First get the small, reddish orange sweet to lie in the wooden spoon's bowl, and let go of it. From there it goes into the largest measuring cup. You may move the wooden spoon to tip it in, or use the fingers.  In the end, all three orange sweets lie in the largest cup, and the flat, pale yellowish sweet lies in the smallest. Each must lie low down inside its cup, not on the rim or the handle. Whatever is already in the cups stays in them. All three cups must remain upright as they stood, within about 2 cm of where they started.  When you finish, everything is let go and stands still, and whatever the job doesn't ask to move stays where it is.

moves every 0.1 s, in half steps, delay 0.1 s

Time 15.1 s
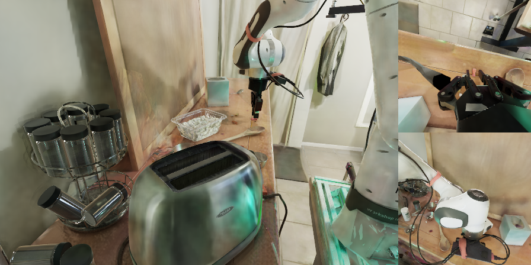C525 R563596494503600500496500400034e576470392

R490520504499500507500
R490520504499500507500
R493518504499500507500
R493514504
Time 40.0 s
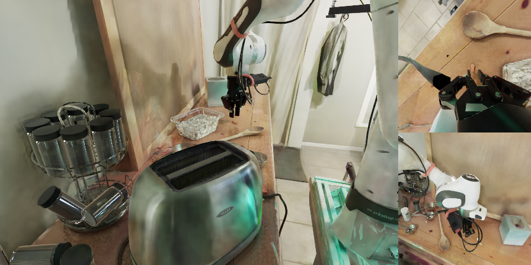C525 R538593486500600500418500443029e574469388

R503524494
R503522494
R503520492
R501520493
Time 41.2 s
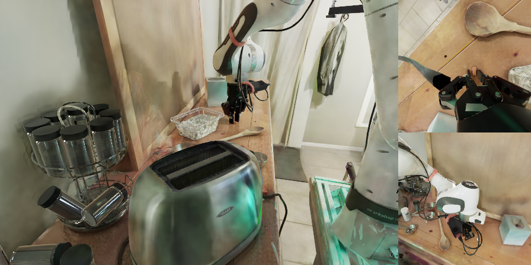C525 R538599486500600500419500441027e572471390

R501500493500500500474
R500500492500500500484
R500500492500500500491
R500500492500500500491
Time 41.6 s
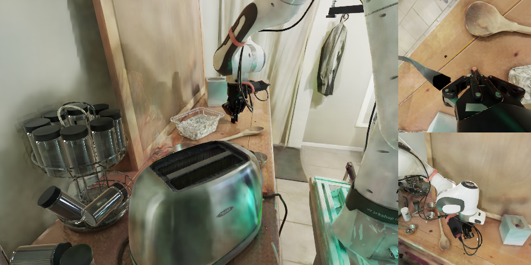C525 R538599487500600501419500441009e573470390

R500500492500500500491
R500500492
R500500492
R501500493
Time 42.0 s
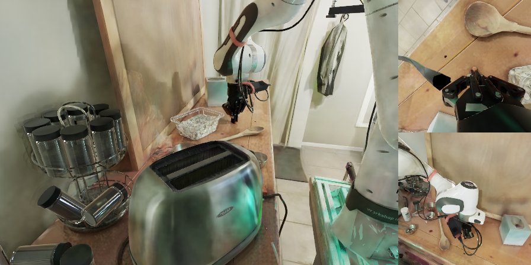C525 R538599486500600501419500441009e573470390

R501500496
hold
hold
hold
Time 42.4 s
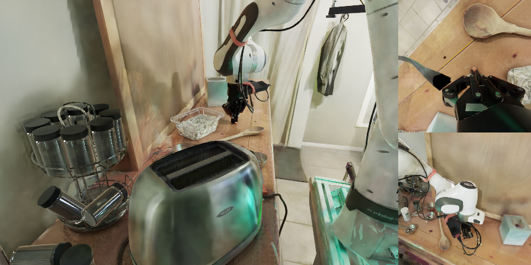C525 R538599485500600501419500441009e574469389

hold
R503474500
R501448499499504499491
R493410484499508499491
R484376470499514499491
R473384451499516499491
R466404435500516500491
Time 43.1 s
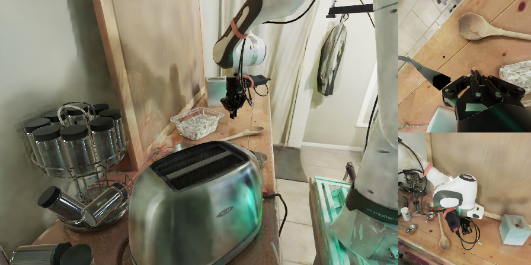C525 R534587482499600500417499444009e577466385

R466432424500516497491
R483460443500512497491
R481476442500512497491
R477484441500512497491
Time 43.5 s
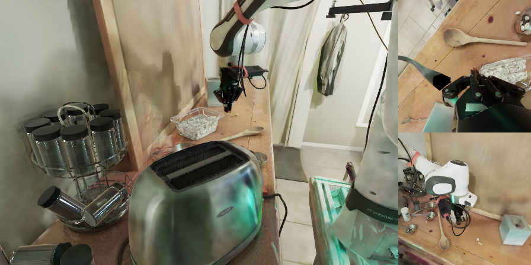C525 R528581471498600500415498448009e582462378

R469486432501514496491
R473484448503510497491
R469482446503510497491
R467482445503512500491
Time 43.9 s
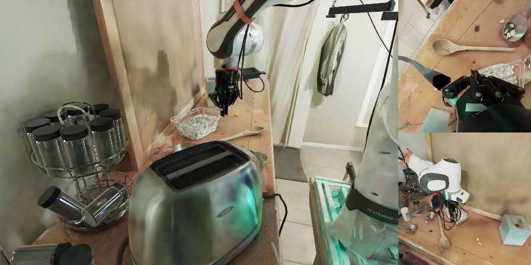C525 R523581461500600498413499451009e584460374

R462482439503514500491
R470482453506512500491
R467482453506512500491
R463484449506512500491
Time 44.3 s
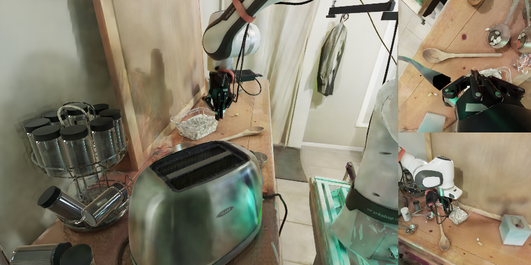C525 R517581450500600498411499455009e585459371

R457484441506512500491
R466484458507510501491
R463484455507512501491
R462484453507512501491
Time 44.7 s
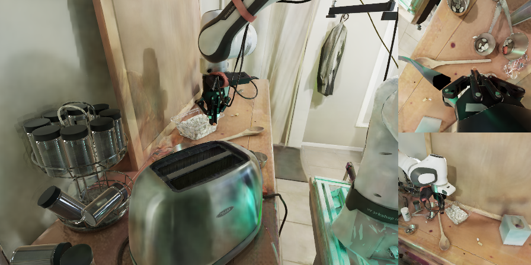C525 R511581440501600498409500458009e587458368

R456484442504514501491
R465484459504512501491
R462486456507512501491
R459486453507514501491
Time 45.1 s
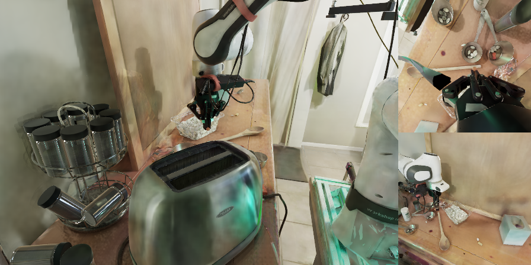C525 R505581430501600498408500462009e587458366

R456486448507514501491
R450486439504514501491
R449488438504516501491
R457488452506514503491
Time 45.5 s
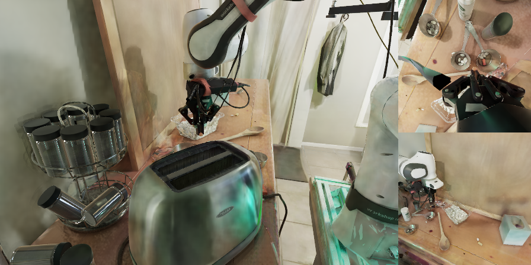C525 R498581419501600498406500466009e587457364

R457496452506516503491
R456500453506518503491
R466500469504514501491
R472516483504516501491
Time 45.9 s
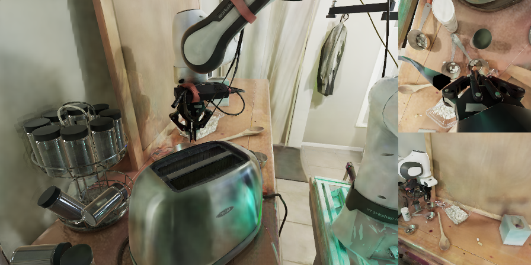C525 R493582409501600498404500471009e586458363

R477528497504516501491
R482530507504514501491
R483534511504514501491
R482532513504514501491
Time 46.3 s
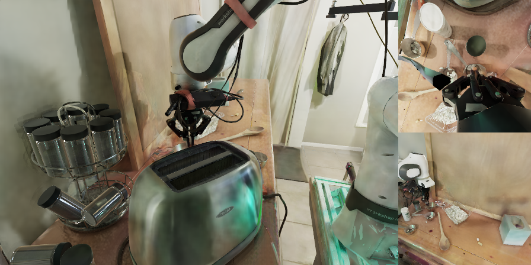C525 R492586407500600499403500476009e584458363

R483528514503514500491
R482522513503512500491
R480518514501510501491
R480518514503510503491
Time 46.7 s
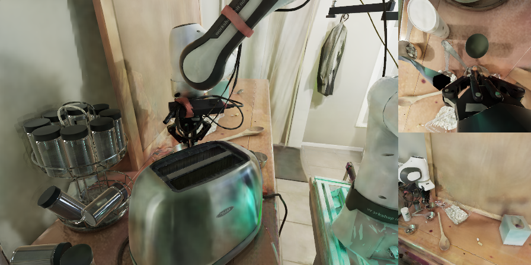C525 R493590407501600499402501480009e581459363

R482518513503510503491
R482514513501510501491
R483512511501508501491
R480510511501508501491
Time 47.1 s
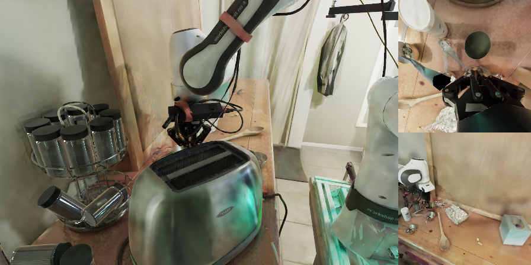C525 R493592407501600500402501481009e580459364

R480506511501506504514
R480504511501506504510
R482502510500506503510
R482500510500506503500
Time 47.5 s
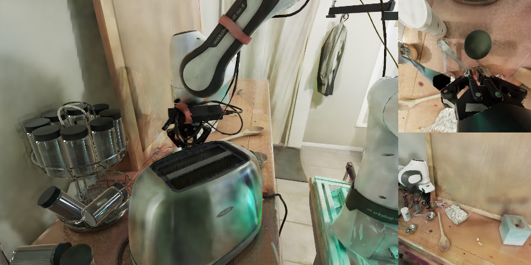C525 R492593407501600500402501481019e579459364

R482500510500506503500
R482500510500506503500
R484500510
R487500510
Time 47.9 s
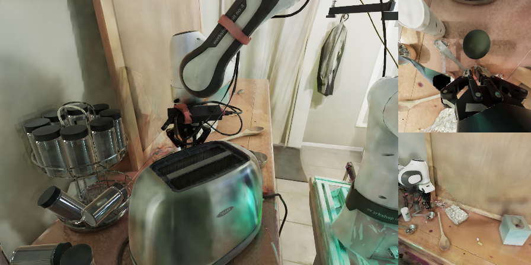C525 R492593407500600500402500483019e579459364

R489500509
R493500507
R499500504
hold
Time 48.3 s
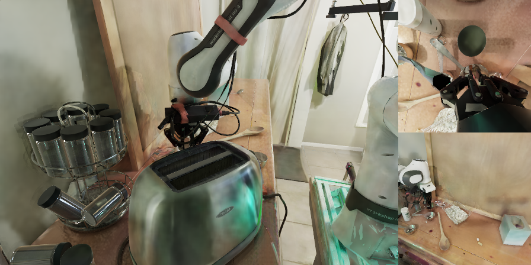C525 R490593409500600500401500484019e577460364

hold
hold
R503498497
R501498499
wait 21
R504474499501504499500
R501448499501508499500
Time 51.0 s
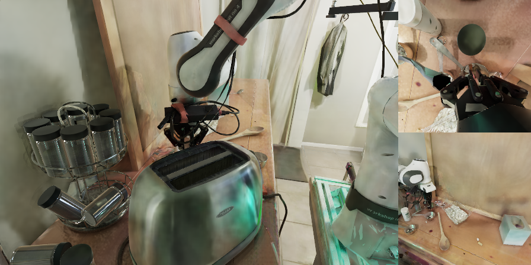C525 R490593409500600500401500484019e579460364

R509414514500512500500
R514390531503516500500
R528404556503516500509
R541430575504514499509
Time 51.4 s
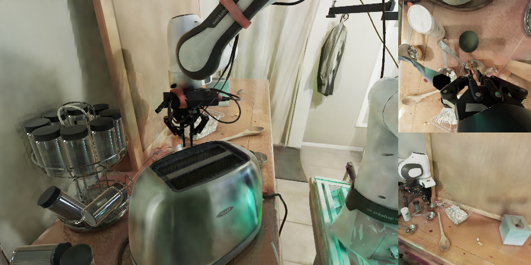C525 R491580411499600499401499489020e584458363

R547456583504514499507
R548482590503512497500
R547496592503508497500
R544502595503506497500
